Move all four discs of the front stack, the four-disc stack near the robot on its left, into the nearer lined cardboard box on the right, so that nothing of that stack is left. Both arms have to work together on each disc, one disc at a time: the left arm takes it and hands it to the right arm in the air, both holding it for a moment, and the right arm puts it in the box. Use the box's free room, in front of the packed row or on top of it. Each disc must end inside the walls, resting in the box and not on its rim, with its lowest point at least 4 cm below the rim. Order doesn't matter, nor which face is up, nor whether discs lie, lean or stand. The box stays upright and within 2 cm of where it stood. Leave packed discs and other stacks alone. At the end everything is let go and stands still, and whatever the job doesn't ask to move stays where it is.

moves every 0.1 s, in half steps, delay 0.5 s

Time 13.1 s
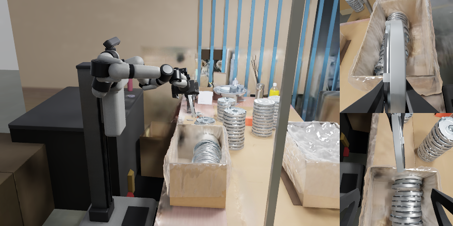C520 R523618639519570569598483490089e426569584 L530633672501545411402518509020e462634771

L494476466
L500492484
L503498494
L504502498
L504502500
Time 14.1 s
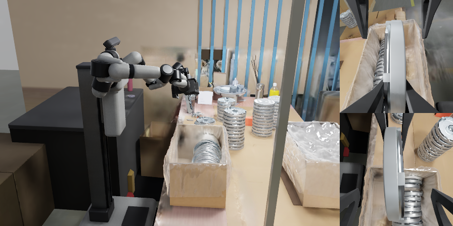C520 R523618639519570569598483490089e426569584 L525622654498542409402517510020e473631762

R500500500500500500460
R500500500500500500460
R500500500500502500460
R500498500500500500460
R498500500500500500462
R498500502500500500478
R500500502500500500481
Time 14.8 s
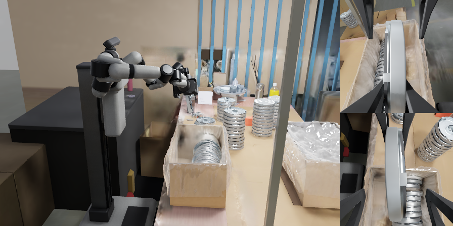C520 R523618639519570569598483490055e426569584 L526622654498542409402517510020e473631762

R500500500500500500481
R498500500500500500481
hold
hold
hold
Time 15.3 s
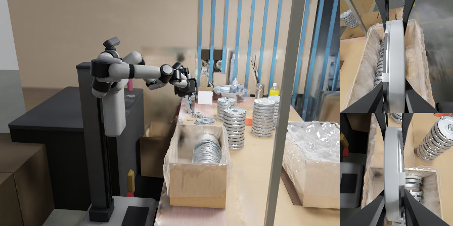C520 R524618639520570569598483490020e426569584 L526622654498542409402517510020e473631762

hold
L500500500500500500525
L500500500500500500525
L500500500500500500522
R502496500 L500500500500500502505
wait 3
L498470536500500500539
L496440577500500500539
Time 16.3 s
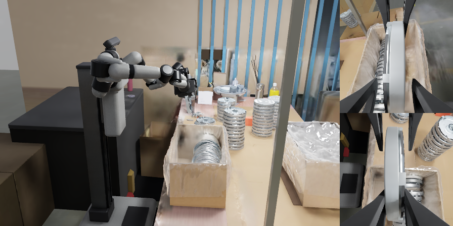C520 R523618639519570569598483489020e426569584 L526622654498542409402517510043e473631762

L496454559502502498526
L490496515502504502507
L485510494
L494502499
L496500498
L496498498
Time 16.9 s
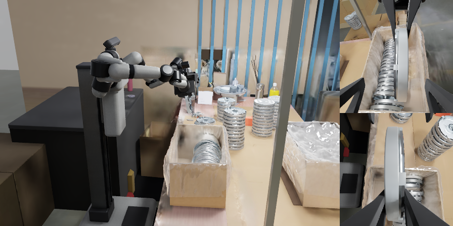C520 R523618639519570569598483489020e426569584 L528612664501542409402519508080e472629766

L496498498
hold
hold
R503510492498500502490e504504500
R507538475491500507490e516512498
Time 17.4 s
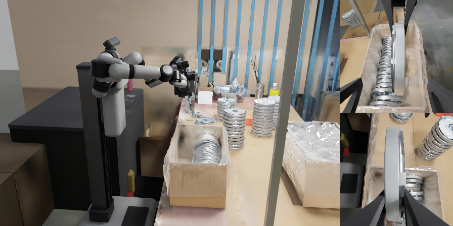C520 R523618639519570569598483489020e427570584 L526614664498542409402517510081e471628767

R513580448479500514490e530524497
R514618426472498521490e544536495
R511644410467498526490e552546496
R500656401463498530490e554554500
R485664401462498536490e555560502
R475658402462498538490e553562504
R469642413466498536490e547560507
R466618427471498531490e537552508
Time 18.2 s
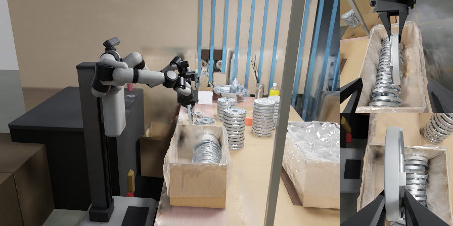C520 R527636625512583555599492491020e433576584 L526614664498542409402516510081e471628767

R468590445477498527490e529542507
R478554468486498516490e517526506
R491522491493498507490e508512503
R498506496
R498504496
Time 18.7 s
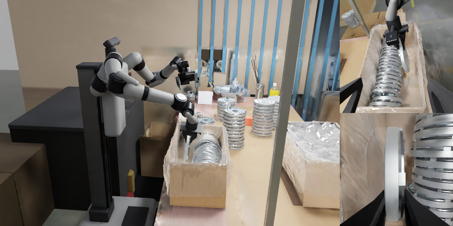C520 R521673600484595527598519490020e444587584 L526614664498542409402516510081e471628767

R500502496
R500504498
R498502498
hold
hold
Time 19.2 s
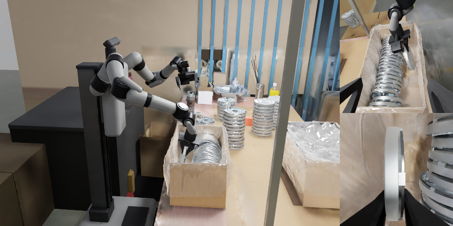C520 R518680597478595521596525489020e447592585 L526614664498542409402516510081e471628767

hold
hold
hold
R506512499
R510522499
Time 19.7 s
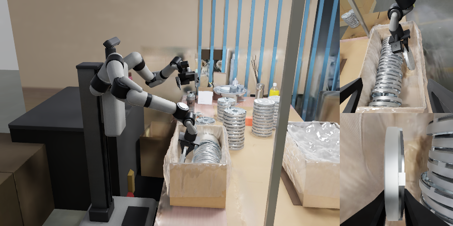C520 R519680596477595520596525489020e447592585 L526614664498542409402516510081e471628767

R512528501
R510532503
R514528502
R515526504
R515528504
R515528504
R515528504
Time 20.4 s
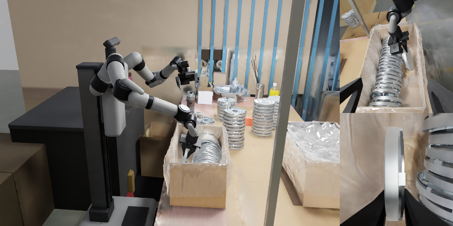C520 R520684595477595519596526488020e449595586 L526614664498542409402516510081e471628767

R515528504
R510522503
R504516504
R502514504
R502516502
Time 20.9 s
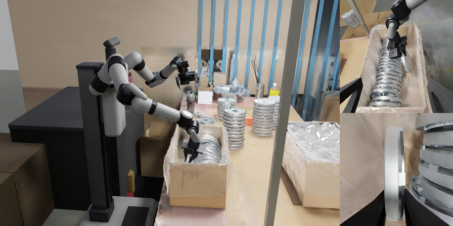C520 R523691595476595519596526488020e453600588 L526614664498542409402516510081e471628767

R500514502500500498514e507500507
R500514504500500498513e507498505
R502510504502500496512
R502514504502500496506
R500516504
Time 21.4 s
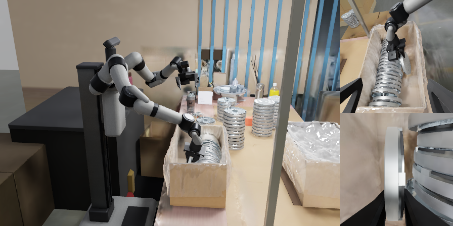C520 R525693595476595520596527488020e455603590 L526614664498542409402516510081e471628767

R500516504
R500516504
R504500502
R508484497
R515442490
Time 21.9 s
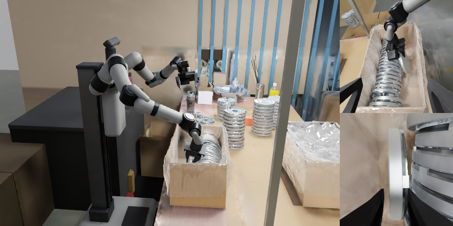C520 R525692595476595520596526489028e455601590 L526614664498542409402516510081e471628767

R517406488
R516380496
R513376511
R503390528508500495500
R496398537511500491500e469434495
R489410551519500486539e459438492
R495410565526502477539
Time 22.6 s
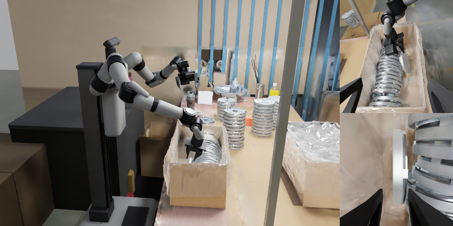C520 R527678593477595519596525489032e453595589 L526614664498542409402516510081e471628767

R497414571529502475525
R493416569527504475506
R491418569527504475500
R492414573529502475500
R494416573529502475500
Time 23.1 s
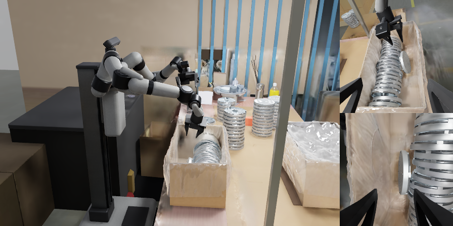C520 R527653605486594532598517492065e445581587 L526614664498542409402516510081e471628767

R494418573529502475500
R494414577531500475500
R494414575531502475500
R497448543518502484500
R498480514505500493500
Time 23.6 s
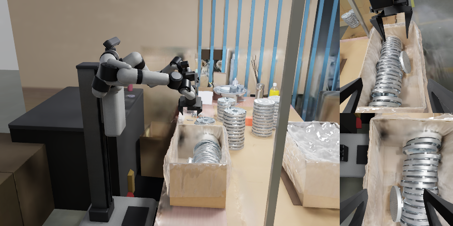C520 R526632623506584554600498491070e434573585 L526614664498542409402516510081e471628767

hold
hold
hold
L511510507502496500500e496500502
L539538526508486499500e491502507
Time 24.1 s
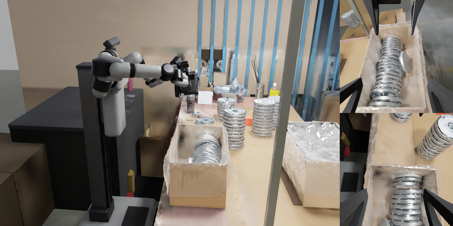C520 R525617637519571568598484490070e427569585 L526614664498542409402516510081e471628767

L576578556518472498500e483506514
L610622593528460499500e474508521
L622654630536452500500e467508526
L616678665546450501500e463508530
L600692699554450500500e459506531
L574696725560452500500e457504533
L544686741564458501500e457500531
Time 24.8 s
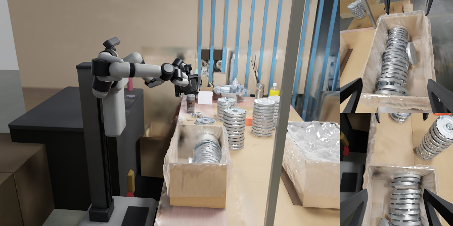C520 R525616637519570568598483490070e427568585 L538626673511551415402517497081e468629769

L514668748569464505500e461498528
L489640738567472505500e464496524
L472610712559480506500e468494522
L467580681551486507500e474494517
L470552638541492506500e481494512
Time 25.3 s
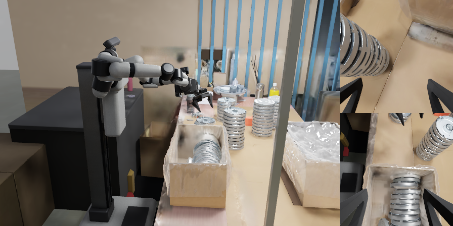C520 R525616637519570568598483490070e427568585 L560672723539582458409527467081e459630776

L481528583524496501500e489496507
L494508535512500499500e494498505
L501500512
L503498506
L502498504
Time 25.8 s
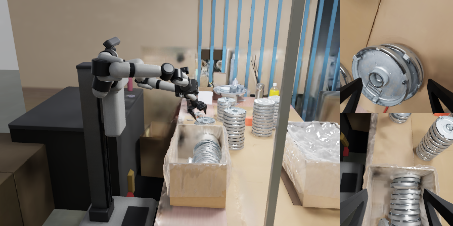C520 R525616637519570569598483490070e427568585 L554698771537593508413537468081e452630781

L503498506
L503498506
L500500504
hold
hold
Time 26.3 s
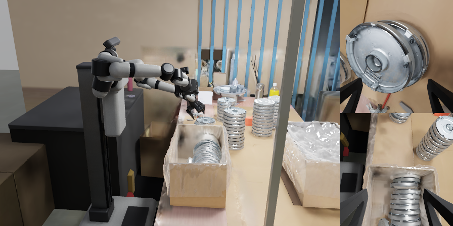C520 R525616637519570569598483490070e427568585 L554699775537592512413539469081e451629781

L500520504500500500507
L500538504500500500507
L498550502500498500505
L499554490
L499540494
L497526494
L499518492
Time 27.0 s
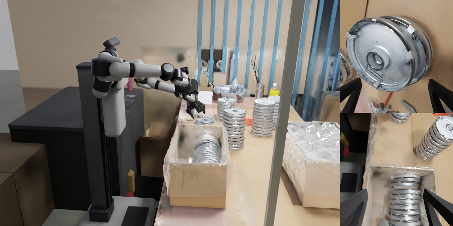C520 R525616637519570569598483490070e427568585 L554702779537592515413540470086e451630781

L499518494
L493522493
L487524489
L472526485501502494484
L460530480504500485484
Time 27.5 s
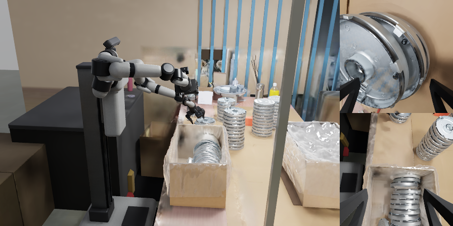C520 R525616637519570569598483490070e427568585 L554710778537592514413540470087e451635778

L451534477506500481477
L450536481506500481487
L452536483508500477482
L454538483507500473489
L458538484507500473487
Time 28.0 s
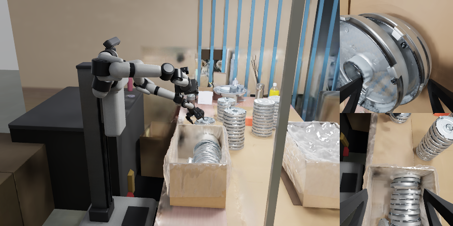C520 R525616637519570569598483490070e427568585 L553711777546587517418549472071e448638777

L460538482507500473493
L464538482507498473491
L468538483507498471495
L472536487505500471493
L473534489505500471495
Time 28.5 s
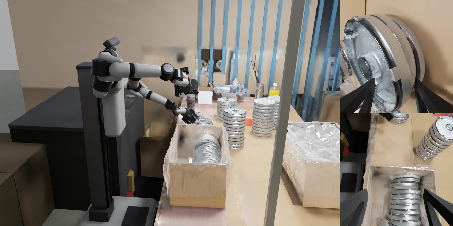C520 R525616637519570569598483490070e427568585 L549711776571566525437575480046e437644777

L487508493501498488494
L498482498e481506496
L508462501495500509465e485496508
L514446502498500502467
L510428501500500502472
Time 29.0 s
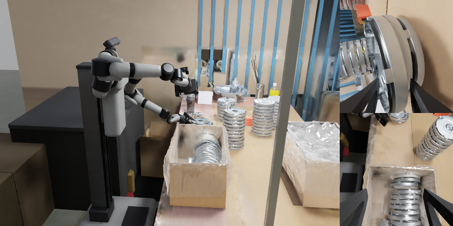C520 R525616637519570569598483490070e427568585 L547711775589536530466593490036e431652771

L504414500500500502475
L496450498498500502480
L496486498498500500480
L498504498498498502480
hold
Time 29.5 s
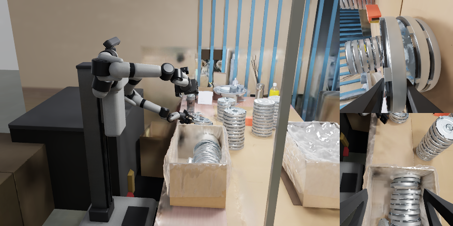C520 R525616637519570569598483490070e427568585 L548703775588537530465593488023e428653770

L504494500
L504490500
L502494502
L504494498
L502496498
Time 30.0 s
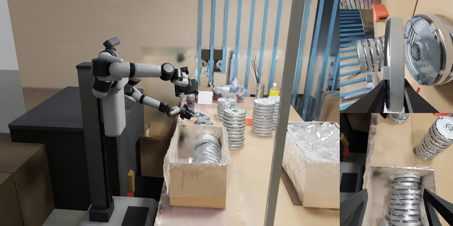C520 R525616637519570569598483490070e427568585 L547695775587539530463592489020e426650774

L502496498
hold
hold
hold
L504480463489512507490
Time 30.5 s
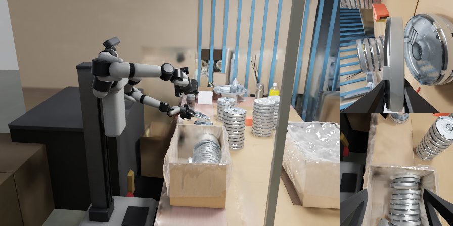C520 R525616637519570569598483490070e427568585 L548694775587539530463592488020e427649775

L508460427479522514490
L510444408478528516490
L507448413478528518490
L503454411478528520490
L498454410478528518490
L498448408476528519490
L499446412478528516490
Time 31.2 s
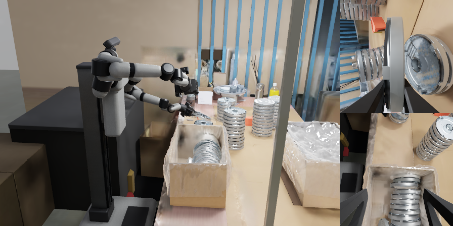C520 R525616637519570569598483490070e427568585 L550687763586548516455587481020e427646777

L494446410478528516490
L490446411476528519490
L488442411476526517490
L489440413476526517490
L484442409476528517490
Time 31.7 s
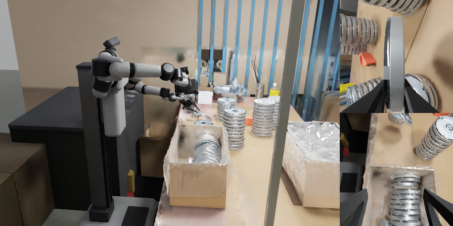C520 R525616637519570569598483490070e427568585 L550675741576563484435573476020e431641781

L480444410476528517490
L478442410476526517490
L476440410474526517490e546486493
L477440412474526517490e547484491
L477444418476526517490
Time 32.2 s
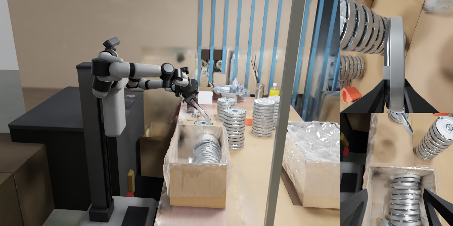C520 R525616637519570569598483490070e427568585 L546662719558568455419555480020e439638781

L477446420476526519490
L477444418474526519490
L477442418474526519490
L477442416474526519490e553492468
L477442416476526519490e552490464
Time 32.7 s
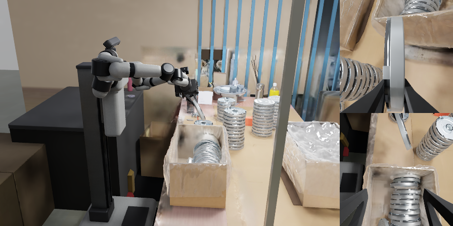C520 R525616637519570569598483490070e427568585 L539648696534562430408538490020e449636778

L477440418476524519490
L479442420483514510490
L482448422492506503490
L487456433
L490456441e537474474
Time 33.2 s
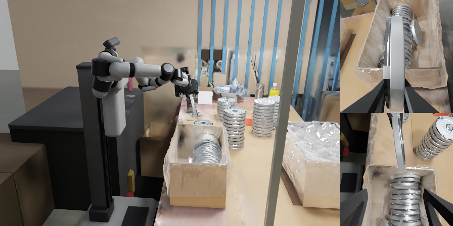C520 R525616637519570569598483490070e427568585 L533635675506549413402521505020e461636771

L495468456e530474483
L494476466
L502492486
L503500494
L502504498
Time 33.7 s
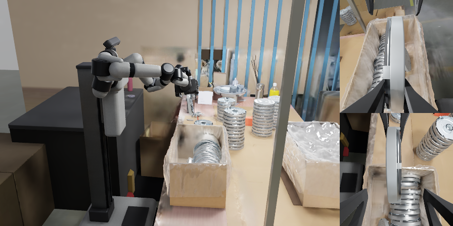C520 R525616637519570569598483490070e427568585 L528624658498542409402517510020e471635762

L502504498
L504504498
L502504498
hold
hold
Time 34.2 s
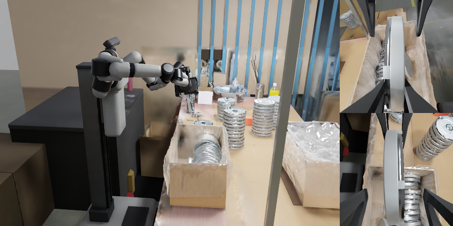C520 R525616637519570569598483490070e427568585 L527620654498542409402517511020e474632760

hold
R500500498500500500460
R500500500500500500460
R500500500500500500460
R500500500500500500465
R500500500500500500481
